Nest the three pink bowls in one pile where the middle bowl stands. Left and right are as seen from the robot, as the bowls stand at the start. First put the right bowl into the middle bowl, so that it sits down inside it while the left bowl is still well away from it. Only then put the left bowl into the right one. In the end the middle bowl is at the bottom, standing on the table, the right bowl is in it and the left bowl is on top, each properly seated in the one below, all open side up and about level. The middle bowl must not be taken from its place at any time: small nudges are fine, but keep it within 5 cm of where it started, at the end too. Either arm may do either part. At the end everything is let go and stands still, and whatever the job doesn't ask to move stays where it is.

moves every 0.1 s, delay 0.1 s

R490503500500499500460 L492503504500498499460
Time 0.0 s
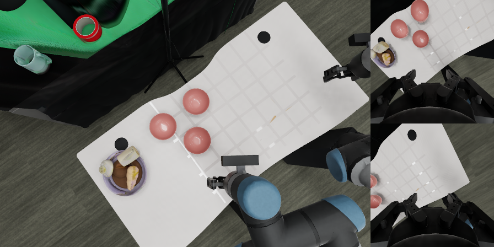C584 R626700309501600498600499504085 L532696228497600501600502503085

R480505500500498501460 L484506508500496499460
R456511500500496502460 L464514517501491498460
R436517500500494503490 L447521525501486496490
R417522500499492504468 L430529532501482495462
R404527499499491505482 L419534537502479494476
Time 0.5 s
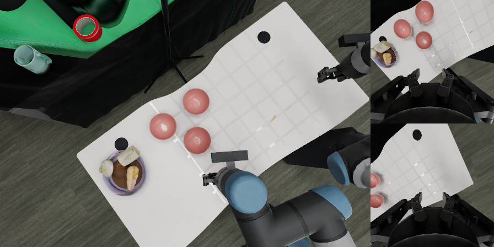C584 R617702310500600498600501507051 L525698232499600502600501510057

R396530498499490505495 L412539540502477494491
R392532498499490505495 L409543542502476494495
R390535497499490505500 L409547543502476494500
R390536497499490505500 L409550543502475493500
R390539497499489505500 L411554543502475493500
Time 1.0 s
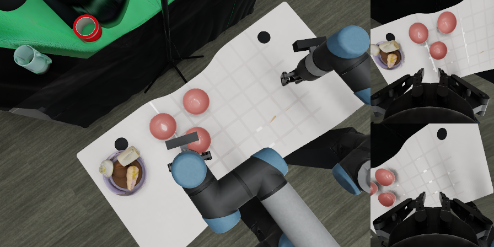C584 R587711310495600497598506517040 L500709244504600504594494532040

R391541497499489505500 L413558542502475493500
R392544496499489505500 L418564541502475493500
R394547496499489505500 L423570540502476493500
R396553496499490505500 L436575536501477494500
R399557495499490506500 L448578532501479494500
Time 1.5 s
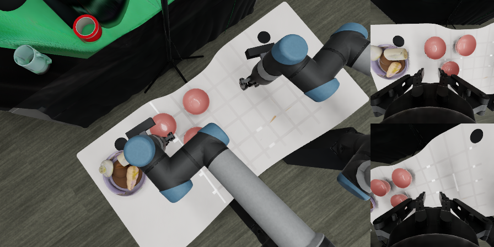C584 R551724310489599495595512529040 L472729258510599509581487557040

R410563495500491505500 L466569524501484496500
R420567495500491505500 L479559516500490497500
R441561495500493503500 L489541509500494498500
R459553495500496502500 L495526505500497499500
R475538496 L498515502
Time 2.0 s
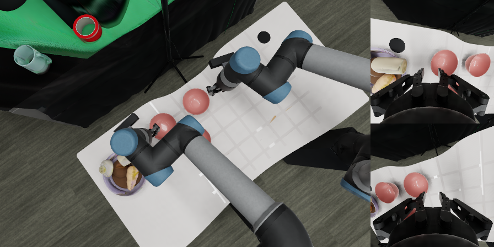C584 R529740309485599494592516537040 L464745264512599511573484567040

R487524497 L500508500
R493514498 L500506499
R497508498 L501505498
R499504499 L501504498
R500503499 L501503498
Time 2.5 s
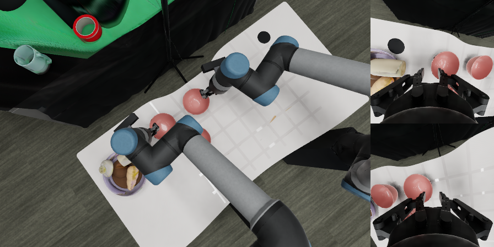C584 R524747308484599494591517538040 L463747265512599511572483567040

R500502499 L501502499
hold
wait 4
R499504501 L500503502
R498508502499499500500 L501507504
R497518501 L502517505
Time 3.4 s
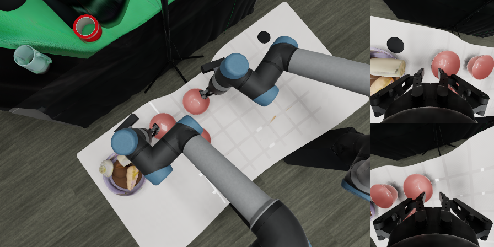C584 R524748308485599494591517538040 L463748265512599511572483568040

R496527500 L504526506
R496527500 L504527506
R496526500 L504526505
R498519499500500500484 L503519504500500500484
R499513499500500500484 L503512503500500500484
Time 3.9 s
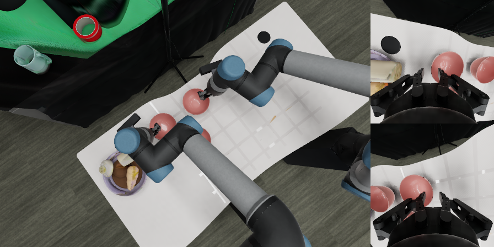C584 R523755308484599493591517539040 L464755266512599511572483568040

R500508499500500500468 L502507502500500500468
R501505499500500500468 L502503502500501500468
R501503500500500500473 L501502502500501500467
R501502500500500499476 L501501502500501500476
R501501500500500499489 L501500501500500500482
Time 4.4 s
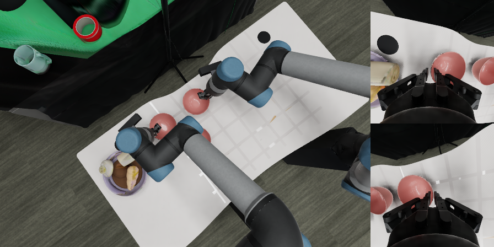C584 R522757308484599493591517539009 L464757266512599511572483568013

R501501500500500499492 L501500501500500500492
R501491499 L500493501500500500495
R500482499 L499486500
R500460490 L496468499
R500439482 L493450499
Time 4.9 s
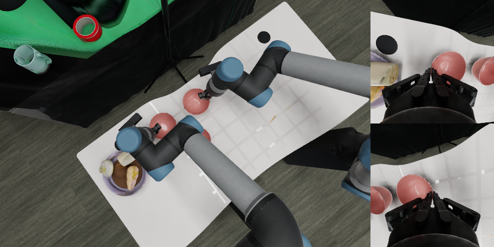C584 R523755307486599493591516538004 L465756266513599511572483567004

R500428462 L487439498
R500424443 L481432497
R501438424 L480441496
R501452409 L480451495
R502475406 L485466496
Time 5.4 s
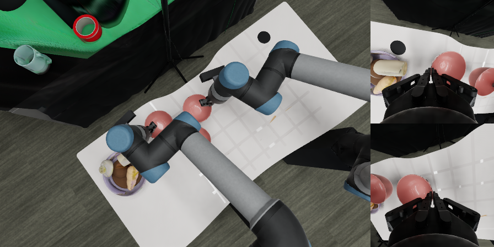C584 R523737292486599493591516538004 L461740266513599511572483567004

R502494406 L490477497
R502506424 L493485497
R502512441 L496490498
R501510463 L497493498
R501506478 L498496499
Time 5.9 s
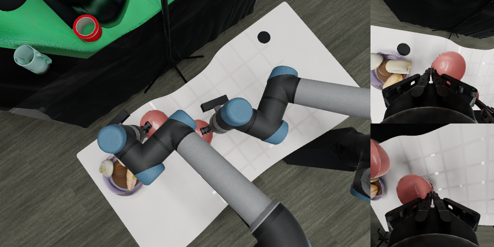C584 R524738268486599493591516539004 L458735265513599511572483567004

R500502489
R500499495
R500498498 L501502500
R500498499 L501502500
R500497500 L501502500
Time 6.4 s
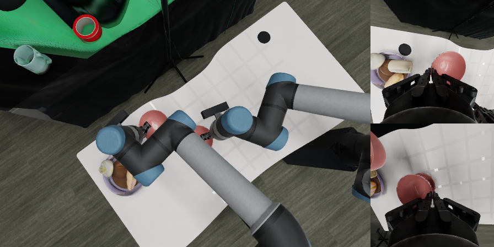C584 R524739266485599493591516539004 L458734265512599511572483567004

R500497500 L501502500
R500497500 L501502500
R500498500 L501502500
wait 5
R499509502
R498518504
R498532504
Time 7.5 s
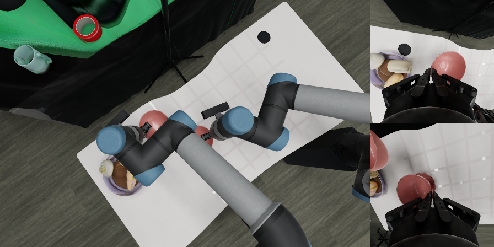C584 R524739266485599493591517539004 L458734265512599511572483567004

R498545504499500501496
R499545503
R500541502
R500530502
R500520501
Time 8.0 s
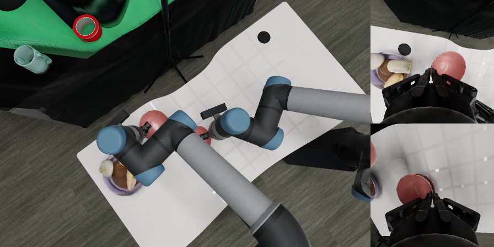C584 R523750266484598493591518538004 L458734265512599511572483567004

R500512501
R501508501
R501505501500500499536
R501505501500500499536
R502495502500500499536
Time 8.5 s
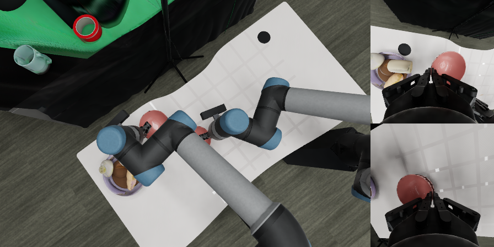C584 R523752266484598493591518538004 L458734265512599511572483567004

R504486502500500499536
R514465507500500500524
R522445512500500500510
R541437521 L508499498
R558437529 L516497495
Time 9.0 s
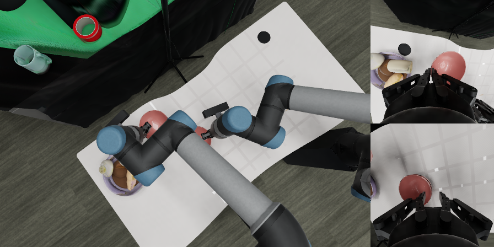C584 R526746268485599492591517538040 L458734265512599511572483567004

R569450533 L538495488
R576463536 L558493482
R566477530 L577494476
R555486525 L591495471
R537492516 L594499470
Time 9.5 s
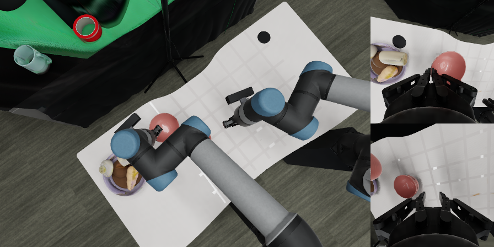C584 R545733278485599492591517538040 L471733261513599511572483568004

R523495509 L593503470
R512496504 L577505475
R506496502 L561505479
R503497501 L540504486
R501497500 L524502491
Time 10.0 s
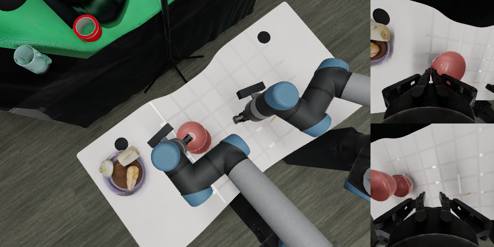C584 R552732281485599492591517538040 L496734254513599511572483568004

R501497500 L513501495
R500498499 L507500498
L504499499
L502499499
hold
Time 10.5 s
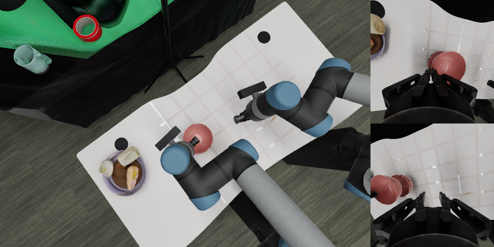C584 R553731281484599493591517538040 L500735252513599511572483567004

hold
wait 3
L499509500
L499517500
L499532500
L500544499
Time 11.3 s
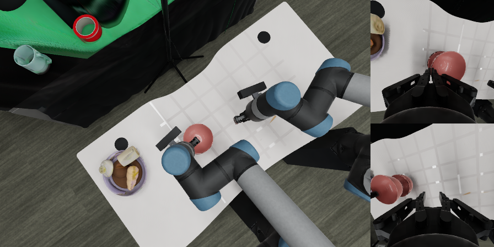C584 R553731281484599493591517538040 L500737252512599511572483567004

L500543499
L500539499
L500528499
L500518499
L500511499
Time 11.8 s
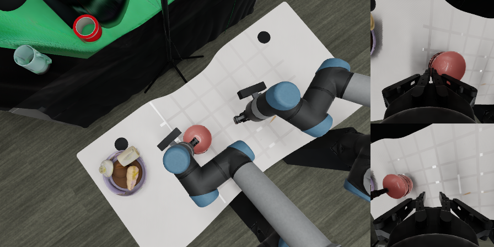C584 R552731281485599493591517538040 L500747252512599511572483567004

L500506499
L500504499499500499536
L500502499499500499536
L499493498499500500536
L498484497500500500536
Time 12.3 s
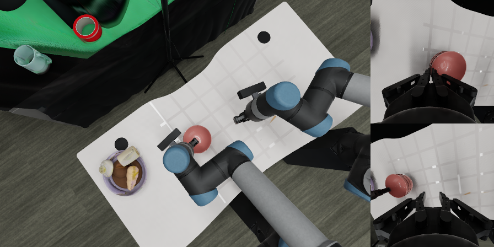C584 R552732281485599493591517538040 L500749252513599511572483567006

L495465490500500500531
L491447484500500500516
L488437473
L486433464
L487443464
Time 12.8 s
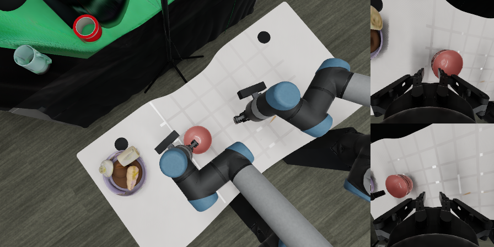C584 R552732281485599493591517538040 L498738247513599510572484568040

L489454467
L493468477
L496479486
L498486493
L499490497
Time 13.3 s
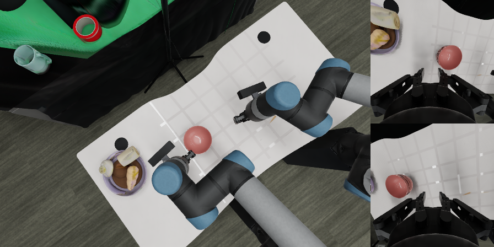C584 R552732281485599493591517538040 L496729239513599510572484568040

L499493499
L500496501
hold
hold
L500502501
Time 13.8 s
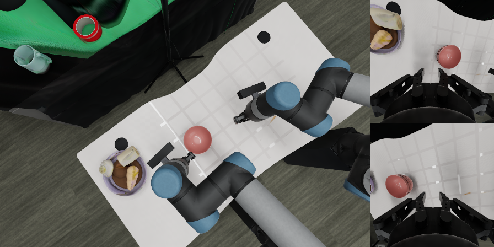C584 R552731281485599493591517538040 L495726238513599510572484567040

L500502501
L500502501
L500502501
L500502501
hold
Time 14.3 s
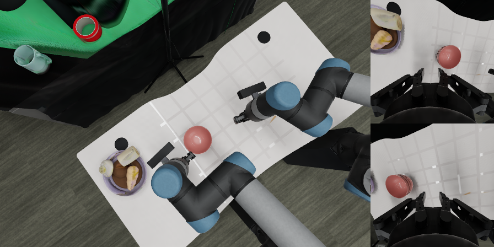C584 R552731281485599493591517538040 L495726239513599511572484567040

hold
hold
hold
hold
hold
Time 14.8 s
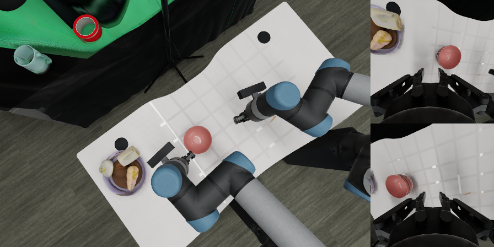C584 R552731281485599493591517538040 L495727239513599510572484567040

hold
hold
hold
hold
hold
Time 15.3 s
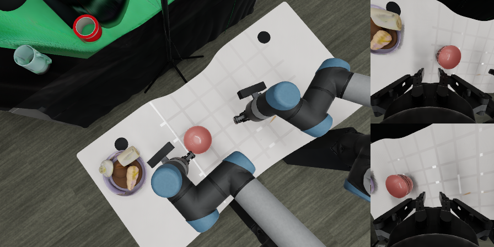C584 R552731281485599493591517538040 L495727239513599510572484567040

done
